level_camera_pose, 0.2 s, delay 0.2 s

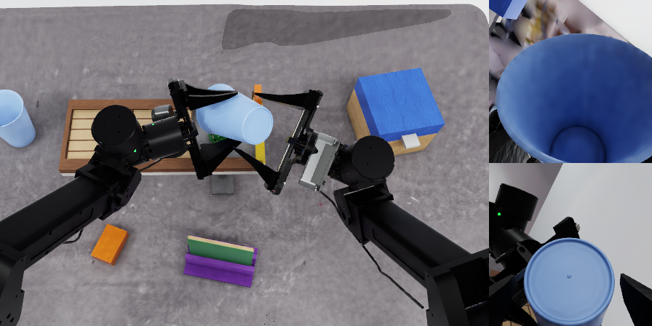R 34 648 380, -93 -19 32, 38 -46 81, 86. L 9 665 400, 95 -9 30, -24 -81 53, 73. Camera 928, 3 90 43, 100 -4 0
R509662345407481532538454581086 L502666350595491530476419553073

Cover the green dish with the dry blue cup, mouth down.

R508662345408480533539454580084 L502666350595491530476419553059
